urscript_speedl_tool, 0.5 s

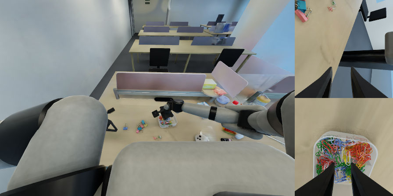R 136 613 385, -7 100 0, -32 -2 95, 24. L -202 541 251, 84 46 -30, 29 -83 -47, 27. Base. Camera 689, 0 71 71, 100 0 0

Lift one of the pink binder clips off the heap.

speedl(in_tool([0.115, 0.017, 0.007, -0.03, -0.04, -0.20]), a=5) # right
rq_move(153) # right
speedl(in_tool([0.000, 0.000, 0.000, 0.00, 0.00, 0.00]), a=5) # left
rq_move(179) # left
set_base([0.000, 0.000, 0.000])
